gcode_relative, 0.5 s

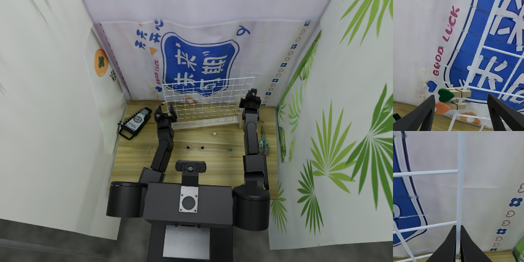R 644 -272 367, 99 -5 -13, -4 -100 1, 4. L 552 173 323, 99 12 4, 11 -95 28, 61. Camera -138 -29 1365, 47 2 -88, 6 -100 1

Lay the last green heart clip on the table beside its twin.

T1 G91 G1 X0.0 Y0.0 Z0.0 A0.0 B0.0 C0.0 S0.0
T2 G91 G1 X4.2 Y0.0 Z1.2 A0.2 B-0.1 C0.0 S62.3
